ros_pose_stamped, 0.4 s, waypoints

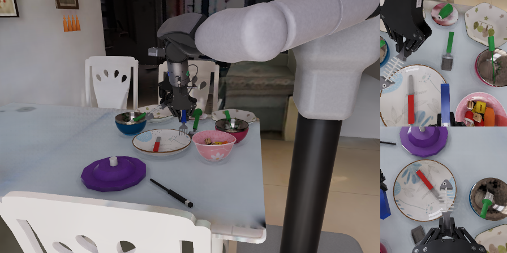R 509 -57 134, 21 46 -86, 89 -46 -3, 11. L 409 70 124, 0 -38 -93, -99 -13 5, 15. Camera 218 936 431, 18 -92 -36, -98 -19 0
right_pose: {position: {x: 0.5089, y: -0.0573, z: 0.1342}, orientation: {x: -0.828, y: -0.496, z: -0.217, w: 0.147}}
right_gripper: {position: 0.0115}
left_pose: {position: {x: 0.4095, y: 0.0701, z: 0.1242}, orientation: {x: 0.740, y: -0.644, z: 0.127, w: 0.145}}
left_gripper: {position: 0.0155}

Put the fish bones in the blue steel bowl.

right_pose: {position: {x: 0.6088, y: -0.1032, z: 0.1367}, orientation: {x: -0.876, y: -0.427, z: -0.198, w: 0.106}}
right_gripper: {position: 0.0000}
left_pose: {position: {x: 0.4583, y: 0.0472, z: 0.0654}, orientation: {x: 0.774, y: -0.633, z: -0.013, w: -0.013}}
left_gripper: {position: 0.0000}
